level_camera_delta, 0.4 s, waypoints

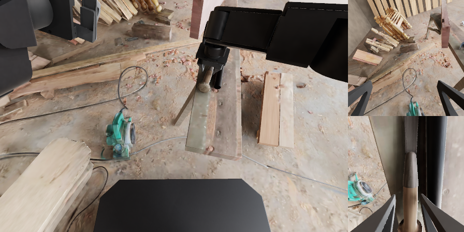R 133 430 450, 4 99 14, 94 0 -34, 39. L -188 132 316, 3 32 95, 94 30 -13, 99. Base. Camera 472, 0 87 50, 100 0 0

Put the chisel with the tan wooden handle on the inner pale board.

R500521499500500500501 B500500500
